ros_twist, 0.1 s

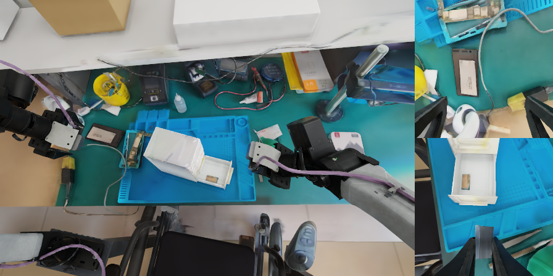R 307 -104 110, 4 64 -76, 100 -8 -1, 16. L 300 432 164, 13 -14 -98, -98 12 -15, 80. Camera 141 -45 698, 37 15 -92, 17 -98 -9

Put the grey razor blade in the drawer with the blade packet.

right_twist: {linear: {x: -0.035, y: 0.149, z: -0.010}, angular: {x: 0.21, y: -0.02, z: -0.03}}
right_gripper: {position: 0.000}
left_twist: {linear: {x: 0.000, y: 0.000, z: 0.000}, angular: {x: 0.00, y: 0.00, z: 0.00}}
left_gripper: {position: 0.080}
